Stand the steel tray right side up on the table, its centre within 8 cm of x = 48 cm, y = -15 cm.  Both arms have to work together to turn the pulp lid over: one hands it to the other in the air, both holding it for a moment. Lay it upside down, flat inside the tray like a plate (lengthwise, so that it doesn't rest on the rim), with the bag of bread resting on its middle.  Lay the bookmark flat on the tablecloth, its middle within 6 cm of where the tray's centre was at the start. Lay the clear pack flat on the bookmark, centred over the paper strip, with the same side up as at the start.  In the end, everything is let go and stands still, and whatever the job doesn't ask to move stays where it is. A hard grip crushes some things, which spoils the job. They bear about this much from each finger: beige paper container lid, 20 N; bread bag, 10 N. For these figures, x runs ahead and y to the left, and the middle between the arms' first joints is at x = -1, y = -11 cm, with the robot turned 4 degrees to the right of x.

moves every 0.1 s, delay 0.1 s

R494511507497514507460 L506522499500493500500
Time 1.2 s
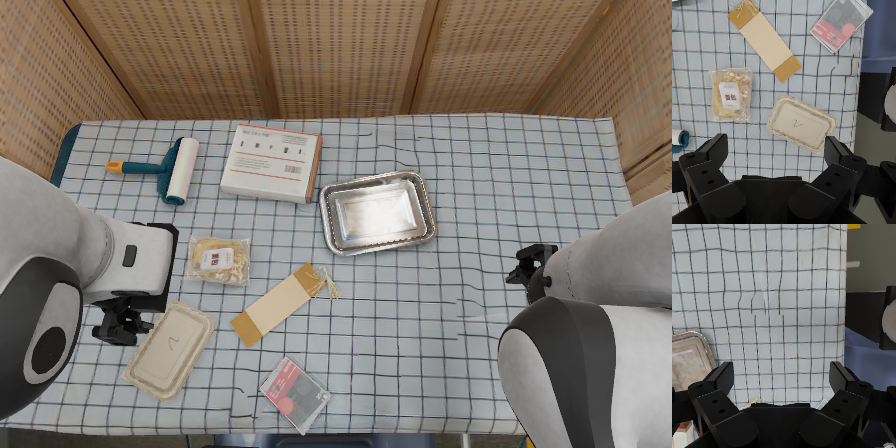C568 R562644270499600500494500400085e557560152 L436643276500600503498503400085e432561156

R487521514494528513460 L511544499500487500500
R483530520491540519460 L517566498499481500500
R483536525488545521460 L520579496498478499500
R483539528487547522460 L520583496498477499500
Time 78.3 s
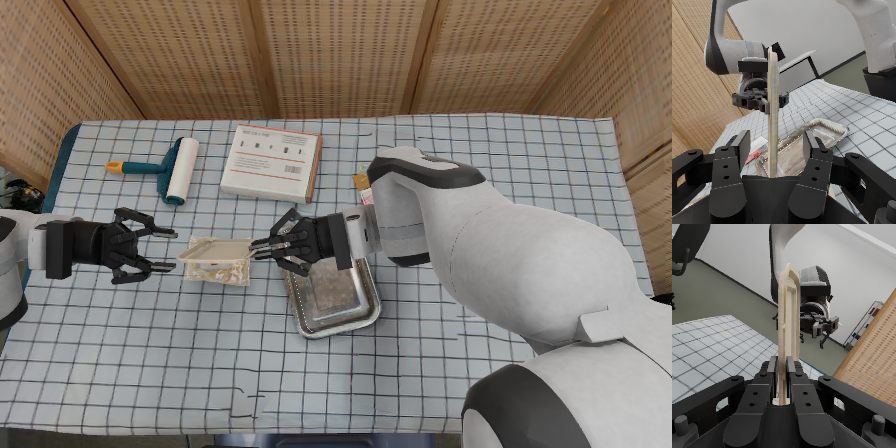C568 R464674303402510482480450584008e548574242 L426673302599511494489549414052e370588215

R538510501532487499500 L496518509497496541529
R535511501536486498500 L507521507497496548520e580426503
R533514502537485498500 L514525503496496552512
R533516502538484498500 L514528499496496554500
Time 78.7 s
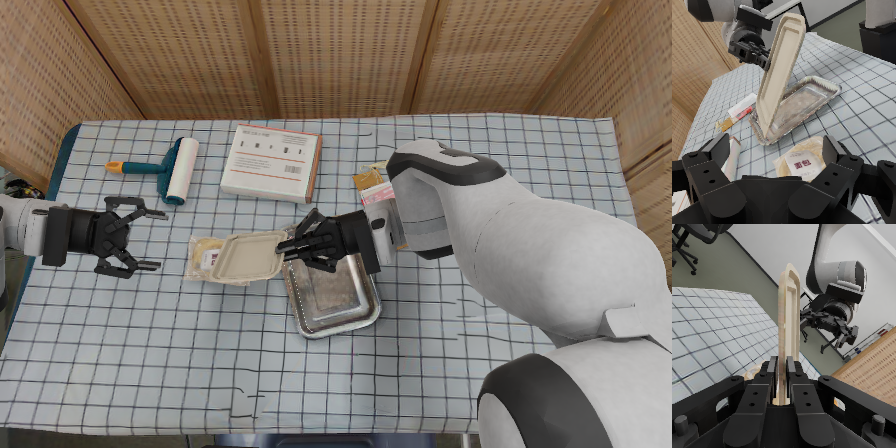C568 R476678303404518477471428563008e550574242 L423678308591541499480543412083e379578215

R538524504537485497500 L512528499496495555500
R543531506535486497500 L509528498496494554500
R547537507533488497500 L506528498497493554500
R549542508531488497500 L504526500497493553500
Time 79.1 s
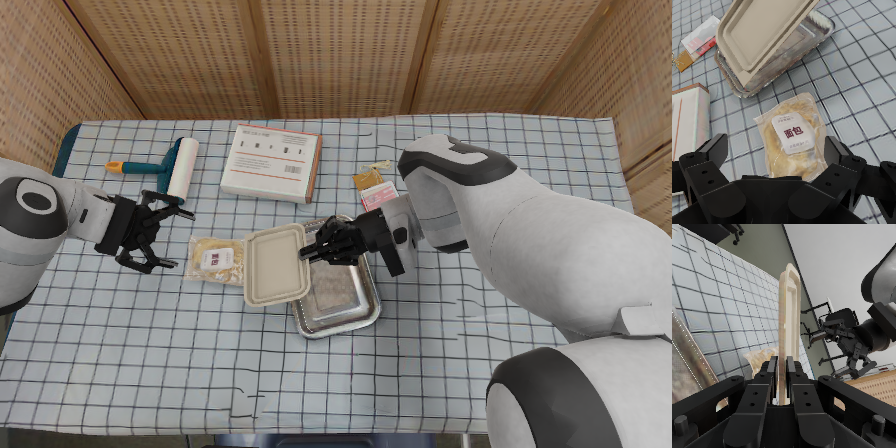C568 R487684303408530473463411528008e552574243 L429687311559580500467525409085e403563218

R550547508529488497500 L502521500499494544500
R550549507529488497500 L500516502500495536500
R534538507520491498500 L498513503501495529500
R519525507511494499500 L497513505501495526500
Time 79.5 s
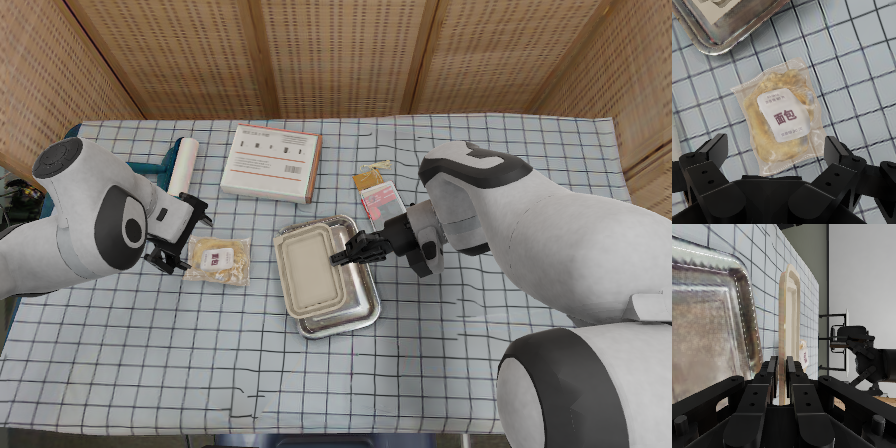C568 R501695304412540475460408496008e555576245 L432694311519598499463506407085e418559220

R507514506505496499500 L497509504501496517500
R502509506503497499500 L499505504502497509500
R501507506502497498500 L499502504502498504500
R501507505501498498500 L496502504502498502500
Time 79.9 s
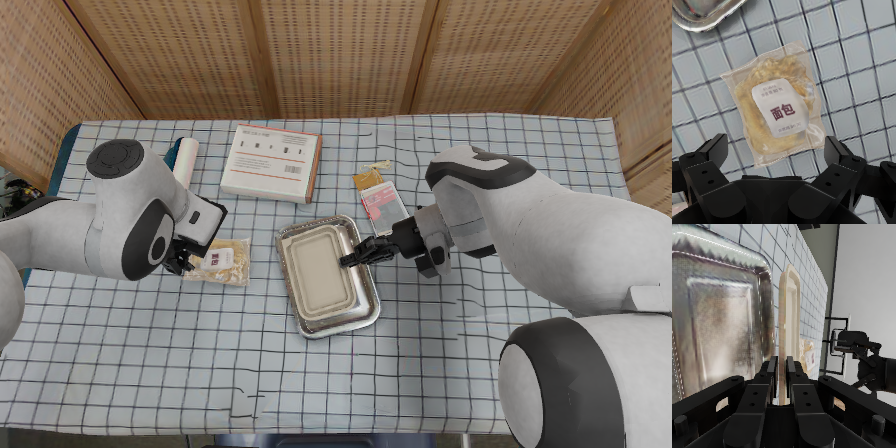C568 R504698305412541475461409490008e556578246 L432696311502600499466499406085e421559222

R501507505 L496501504
R500506503 L498501503
R500505501 L501501503
R499503500 L502501501
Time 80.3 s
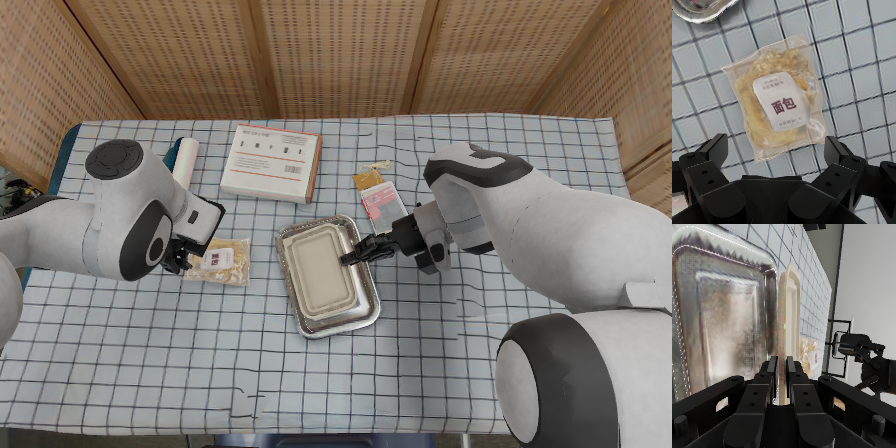C568 R505699306413542474460409488008e556579247 L430696312500600500467500406085e421559222

L502502501
L501502500
R500498500
R501498500
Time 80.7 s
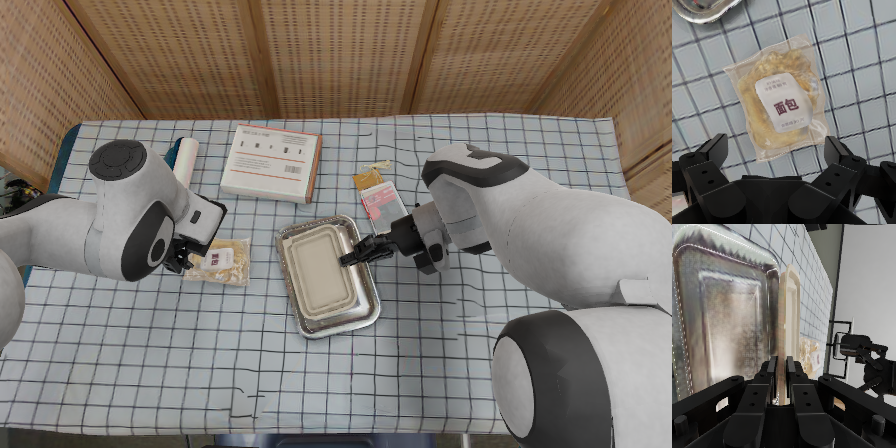C568 R504700306413542474459409488008e556579248 L431696312500600500467500406085e421559223

R501498500
R501498499
R501498499
R501498499
R501498499
R501498499
R501498499
R501498499
R501498499
R501498499
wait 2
